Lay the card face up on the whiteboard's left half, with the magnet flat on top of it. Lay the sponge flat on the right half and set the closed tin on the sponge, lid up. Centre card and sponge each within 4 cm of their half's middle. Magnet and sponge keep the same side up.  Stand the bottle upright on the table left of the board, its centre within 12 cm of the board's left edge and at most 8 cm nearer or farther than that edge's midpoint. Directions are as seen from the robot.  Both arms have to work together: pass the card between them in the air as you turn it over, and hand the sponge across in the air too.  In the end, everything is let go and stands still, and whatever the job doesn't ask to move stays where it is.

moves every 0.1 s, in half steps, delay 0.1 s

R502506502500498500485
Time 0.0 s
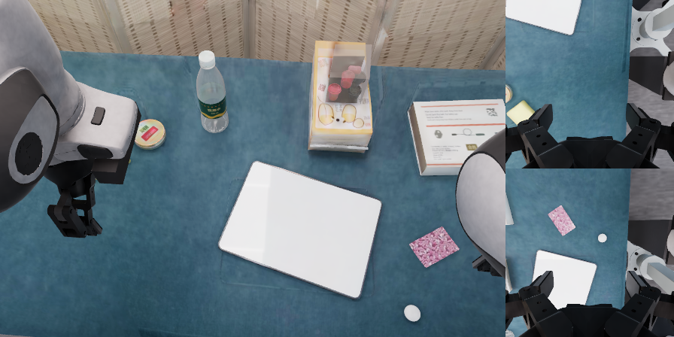C559 R572630305500600500491500400085e561546187 L447631316503600499492499400085e435546199

R504510504500498500485
R509524509500496500488
R513534515500492500500
R518548521500488500500
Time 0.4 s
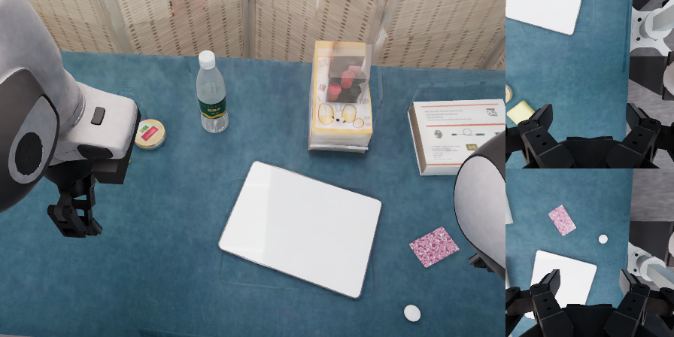C559 R572633306500600500494500400070e561545189 L447631316503600499492499400085e435546199

R520556523500488500500
R520560525500488500500
R520562525500486500500
R522562524500486500500
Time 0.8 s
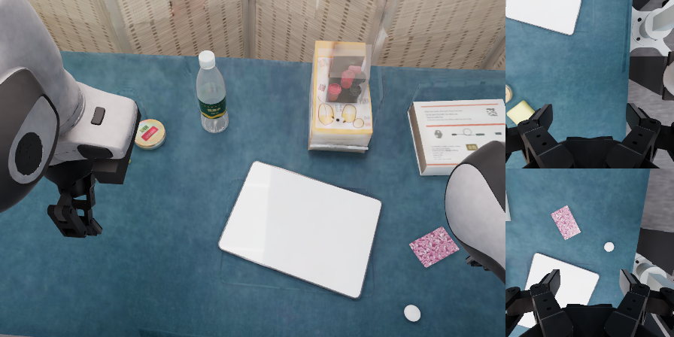C559 R576645310500600500503500400070e563542198 L447631316503600499492499400085e435546199

R522562524500486500500
R522562526502486500500
R520562527502486500500
R522562524500486500500
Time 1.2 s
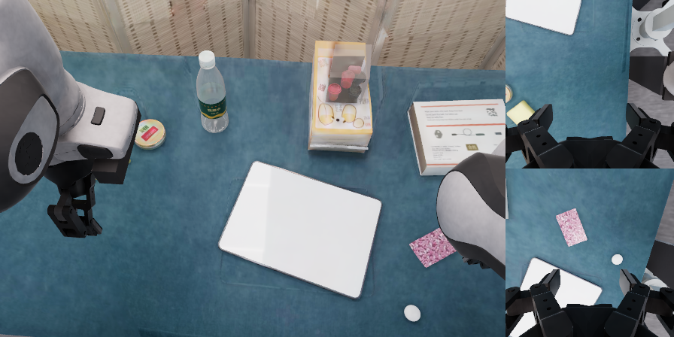C559 R580657315500600500513500401070e565539211 L447631316503600499492499400085e435546199

R522562524500486500500
R522560528500484500500
R522562526500484500500
R520562527500486502500
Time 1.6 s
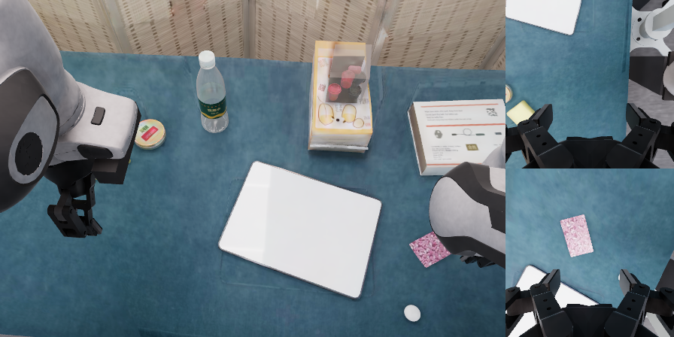C559 R585670319500600500524500403070e567538226 L447631316503600499492499400085e435546199

R520562527500488502500
R520560527500486500500
R520558527500486500500
R511536517500492500500
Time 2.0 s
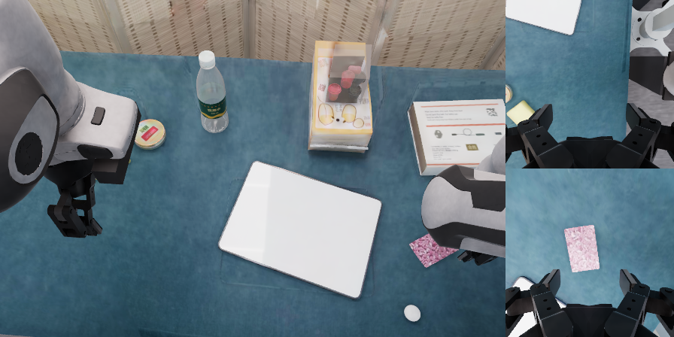C559 R589682324500600500534500406070e568540241 L447631316503600499492499400085e435546199

R511530515500494502500
R511528513502492500500
R513536515502494500500
R511528511500496500500
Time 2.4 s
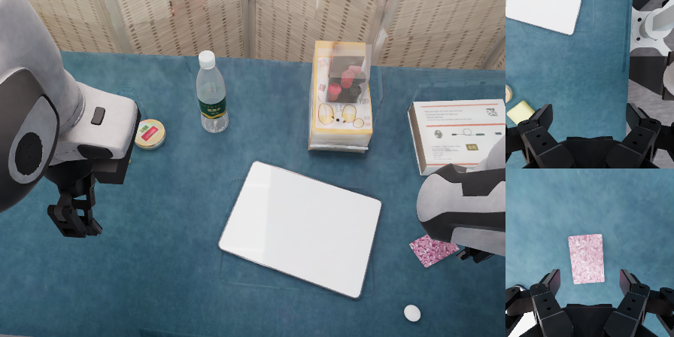C559 R591689326500600500539500408070e569543249 L447631316503600499492499400085e435546199

R505516510500496502500
R505512510
R506518506500496500500
R507518508
